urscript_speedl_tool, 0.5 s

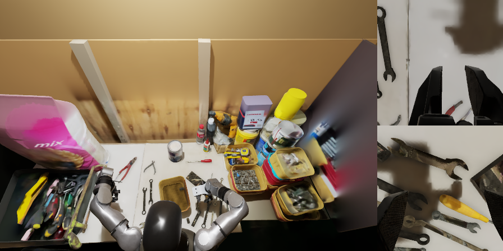R 109 982 308, -20 98 2, -19 -6 98, 74. L -389 920 268, 3 98 -18, -99 1 -15, 22. Camera 1051, 2 75 66, 100 -2 0

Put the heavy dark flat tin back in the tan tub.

speedl(in_tool([0.006, 0.072, 0.008, -0.14, 0.09, 0.69]), a=5) # right
rq_move(23) # right
speedl(in_tool([0.000, 0.000, 0.000, 0.00, 0.00, 0.00]), a=5) # left
rq_move(191) # left
